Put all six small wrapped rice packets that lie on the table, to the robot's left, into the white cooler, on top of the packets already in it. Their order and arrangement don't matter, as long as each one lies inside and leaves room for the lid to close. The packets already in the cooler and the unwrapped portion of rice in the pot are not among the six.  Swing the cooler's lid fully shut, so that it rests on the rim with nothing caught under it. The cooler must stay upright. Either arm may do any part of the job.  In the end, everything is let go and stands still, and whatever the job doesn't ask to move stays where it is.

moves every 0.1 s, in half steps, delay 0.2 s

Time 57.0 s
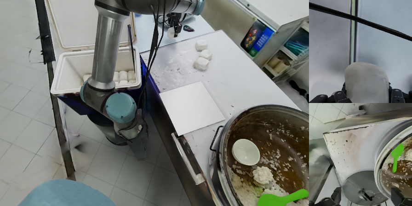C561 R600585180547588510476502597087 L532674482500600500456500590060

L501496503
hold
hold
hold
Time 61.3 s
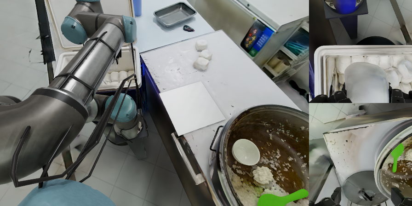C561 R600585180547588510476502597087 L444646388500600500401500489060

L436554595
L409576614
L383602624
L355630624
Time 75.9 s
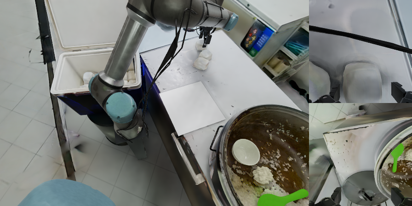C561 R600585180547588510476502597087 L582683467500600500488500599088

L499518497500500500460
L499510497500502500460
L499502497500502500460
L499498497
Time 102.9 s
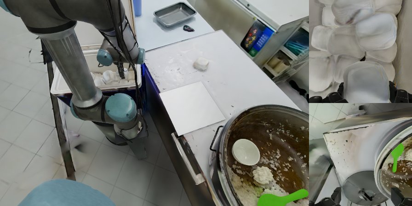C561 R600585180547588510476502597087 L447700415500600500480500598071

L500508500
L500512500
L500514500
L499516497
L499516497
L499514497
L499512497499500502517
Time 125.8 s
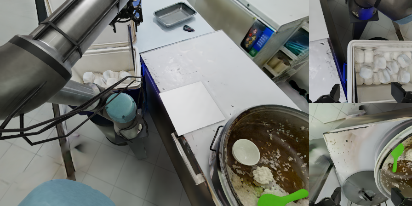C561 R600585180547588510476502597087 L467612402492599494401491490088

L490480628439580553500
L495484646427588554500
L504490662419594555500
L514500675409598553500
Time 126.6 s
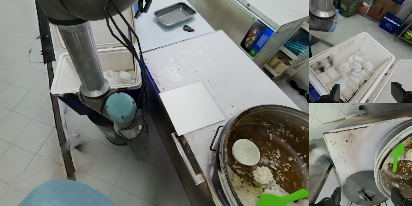C561 R600585180547588510476502597087 L466609432442575469427469561088

L559574691381584541500
L562588682382576539500
L564596668388568535500
L562602652395558534500
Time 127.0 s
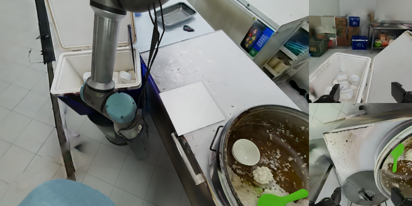C561 R600585180547588510476502597087 L473615458415542469466500594088

L558600631405550530500
L550594610417540526500
L540580586433532520500
L529562560451522514500
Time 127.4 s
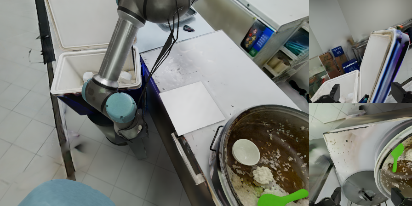C561 R600585180547588510476502597087 L480626477404517480488539591088

L519542538468514510500
L510524522481508505500
L506514511490504502500
L502506505
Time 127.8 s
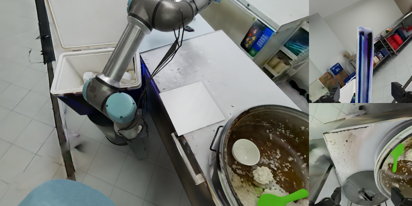C561 R600585180547588510476502597087 L484634485401507488494558581088

L501504503
hold
hold
hold
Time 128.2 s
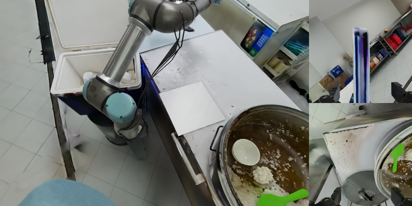C561 R600585180547588510476502597087 L485635486401506489494561579088

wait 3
L487500499
L477500499
L465500496
L454496496
L450496494
L448496494
L457496495
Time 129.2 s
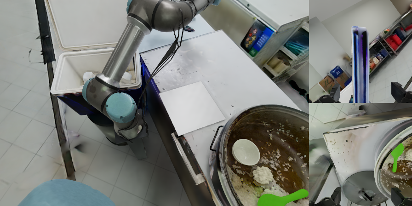C561 R600585180547588510476502597087 L481636486401505489494561579088

L457496495
L455496494
L453496493
L450496494
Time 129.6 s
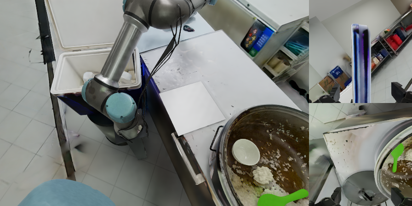C561 R600585180547588510476502597087 L476636486401505489494561579088

L448496494
L448498494
L455498494
L455498494
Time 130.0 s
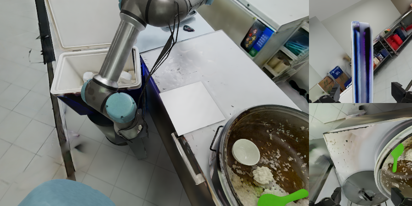C561 R600585180547588510476502597087 L470636485401505489494561579088

L455496494
L452496495
L450496494
L448496494
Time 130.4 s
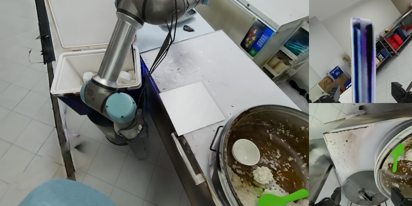C561 R600585180547588510476502597087 L465636484401505489494561579088

L448496494
L457498495
L469490485508498501500
L483482478514494502500
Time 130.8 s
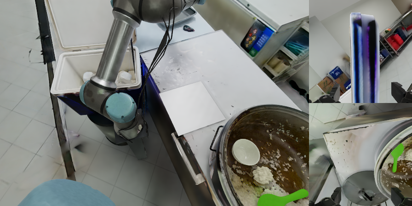C561 R600585180547588510476502597087 L459636484401505489494561579088

L493476471522492500500
L498470464526490500500
L501472466524490499500
L502474464524490499500
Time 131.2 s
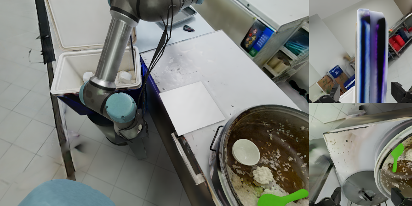C561 R600585180547588510476502597087 L457634482401505488493557582088

L505474461523488501500
L506474459525488502500
L508472456528488501500
L506474459523488501500
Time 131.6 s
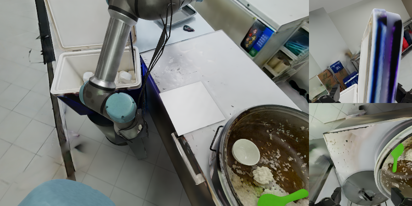C561 R600585180547588510476502597087 L457631478401507484489549587088

L506476459525488502500
L507478457525488502500
L508478456527488503500
L509478454527488503500
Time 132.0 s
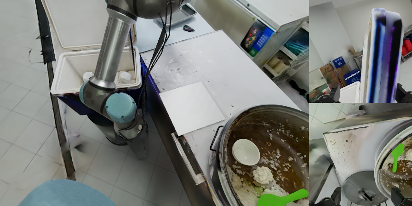C561 R600585180547588510476502597087 L458629473402508480485539591088

L507482457523488501500
L507484457523488501500
L508484456525488502500
L509484454524488504500
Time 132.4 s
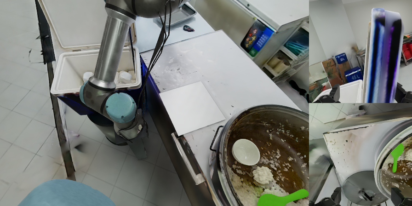C561 R600585180547588510476502597087 L459626468403509477480529594088

L509484452526488505500
L510486456524488504500
L508488456524488504500
L506490455524488504500
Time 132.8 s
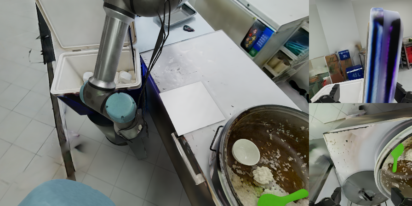C561 R600585180547588510476502597087 L460625463404511473475519595088

L505492452526488505500
L504492450526486505500
L504494454524488504500
L502494453524488506500
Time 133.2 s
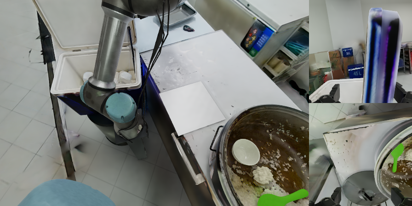C561 R600585180547588510476502597087 L461624458405512470471509595088

L502496453524488506500
L501498451526486506500
L499498450526486506500
L500498454524488506500
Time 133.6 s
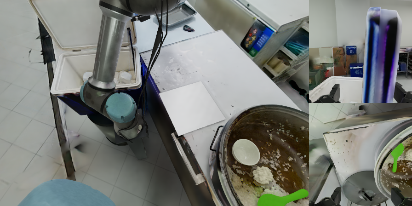C561 R600585180547588510476502597087 L461623452407513466466499594088

L500500454524488506500
L502502453524486506500
L501504451526486506500
L501506451527486507500
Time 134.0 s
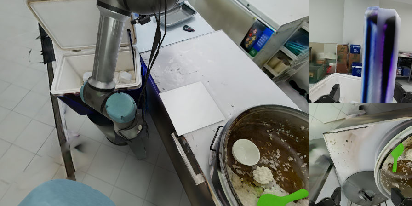C561 R600585180547588510476502597087 L461623447408514463461489592088

L501504457524488506500
L501506457523488507500
L501508457523488507500
L501510455525486508500
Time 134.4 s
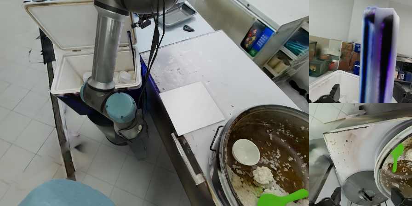C561 R600585180547588510476502597087 L461624441410516459457478588088

L502512453527486509500
L502510460523488507500
L502510460523488507500
L502512460525486508500
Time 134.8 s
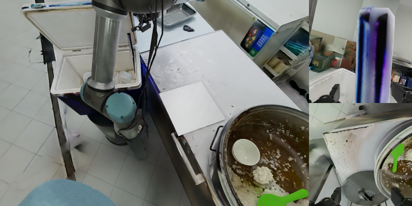C561 R600585180547588510476502597087 L461625436412517456453468583088

L503514458527486509500
L501516455527484509500
L502514464520488508500
L502516464522488509500
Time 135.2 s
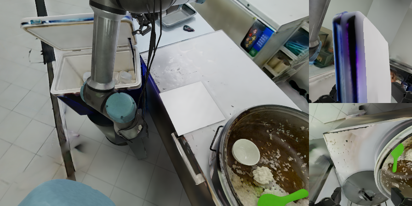C561 R600585180547588510476502597087 L462627432413518453450459576088

L502518464522488509500
L503520462526486511500
L503520462526486511500
L504522460528484512500
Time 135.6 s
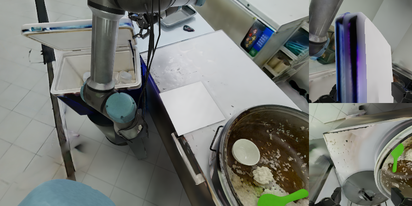C561 R600585180547588510476502597087 L462629427415519451448450569088

L504524460527484513500
L504526458527484513500
L504526460527484513500
L504526460527484513500
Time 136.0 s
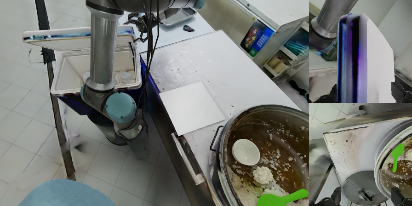C561 R600585180547588510476502597087 L462632423417520448447440560088

L504528460527484513500
L504528460527484513500
L503528462527484513500
L505528463526484515500
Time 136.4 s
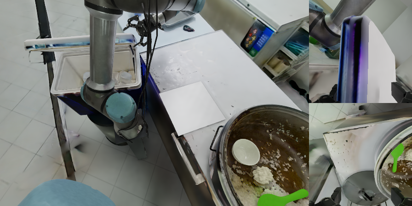C561 R600585180547588510476502597087 L463635418420522444447431550088

L505528463526484515500
L505528461526484515500
L505528461526484515500
L504522469519486512500
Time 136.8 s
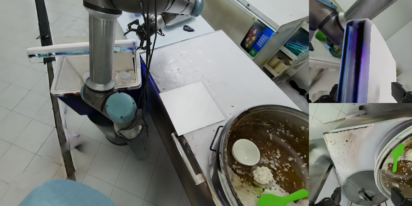C561 R600585180547588510476502597087 L463639413422523442449423538088

L505522467519486512500
L505522467519486512500
L505524463521486513500
L505526461521486513500
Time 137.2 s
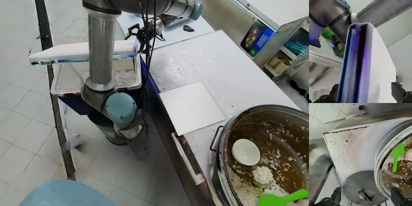C561 R600585180547588510476502597087 L464642409424524439451417528088

L506522466519488512500
L506522466517490511500
L506524466517492511500
L507526464516492513500
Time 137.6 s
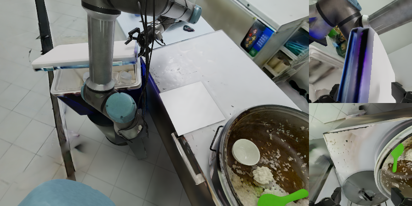C561 R600585180547588510476502597087 L465645405426525437455413518088

L507526462516492513500
L508528460516492513500
L508528460516494513500
L507524464512494512500
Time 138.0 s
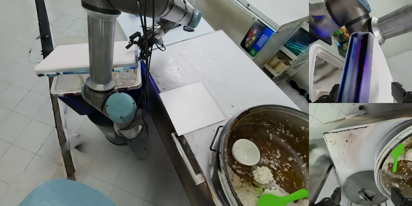C561 R600585180547588510476502597087 L466648401427526436459410511088

L507524464512494512500
L506524466512494512500
L507526464512494512500
L507528462513496510500
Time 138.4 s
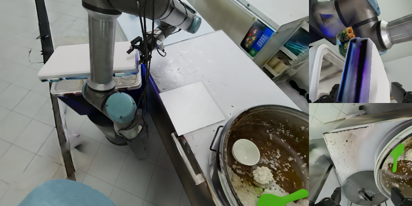C561 R600585180547588510476502597087 L467652397427526436463407504088

L507530462513496510500
L507526468511496509500
L517518479508496506500
L527510487505498504500
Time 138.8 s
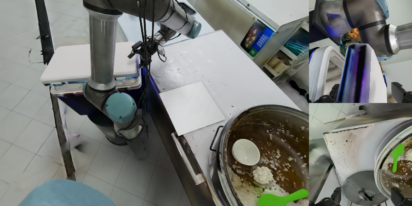C561 R600585180547588510476502597087 L467655393427526436468405499088

L536504496
L543502501
L547500502
L549500503
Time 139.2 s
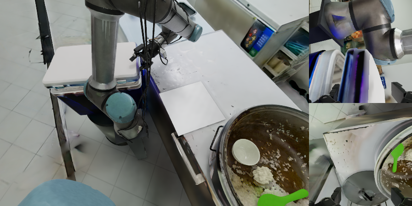C561 R600585180547588510476502597087 L470657391427526436470405496088

L546490504
L542480503
L538472503
L536468502
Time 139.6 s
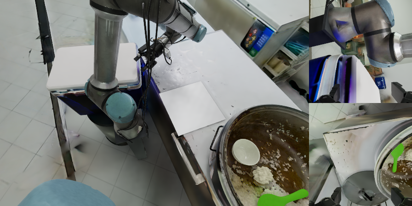C561 R600585180547588510476502597087 L476657391427526436470405496088

L533464503
L533462503
L533462503
L532464502
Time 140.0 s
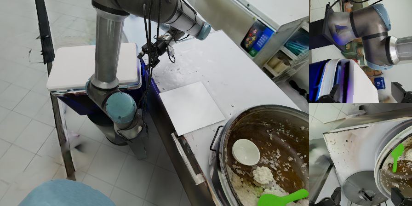C561 R600585180547588510476502597087 L480653392427525436470405496088

L529462503
L527460503
L525458502
L523456501
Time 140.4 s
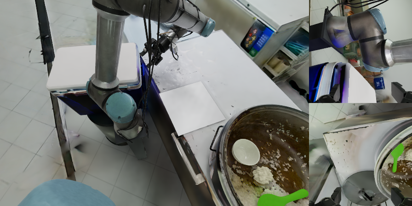C561 R600585180547588510476502597087 L484649392427525436470405496088

L523454501
L523454501
L523454501
L519460501
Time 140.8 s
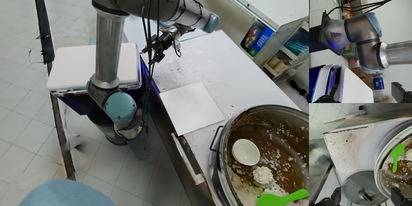C561 R600585180547588510476502597087 L487644393427525436470405496088

L514470502
L509480499
L504488500
L503492499
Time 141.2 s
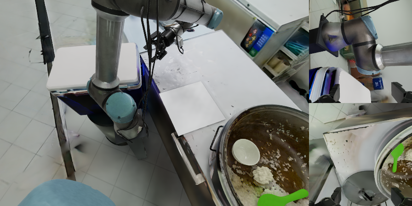C561 R600585180547588510476502597087 L489639393427525436470405496088

L503496499
hold
hold
hold
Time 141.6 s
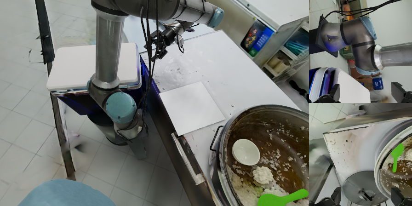C561 R600585180547588510476502597087 L489638393427525436470405496088

hold
hold
hold
hold
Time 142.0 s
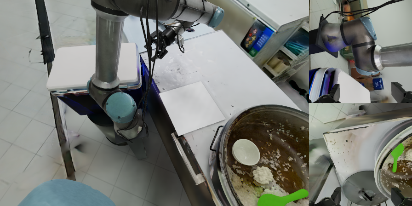C561 R600585180547588510476502597087 L489638393427526436470405496088

hold
hold
hold
hold
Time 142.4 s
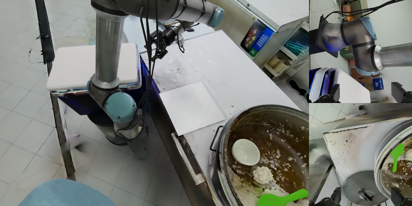C561 R600585180547588510476502597087 L489638393427526436470405496088

hold
hold
hold
hold
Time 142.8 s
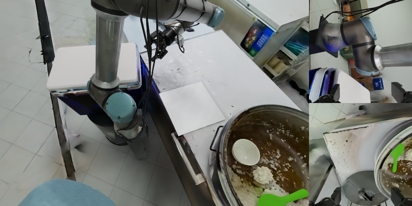C561 R600585180547588510476502597087 L489638393427526436470405496088

done
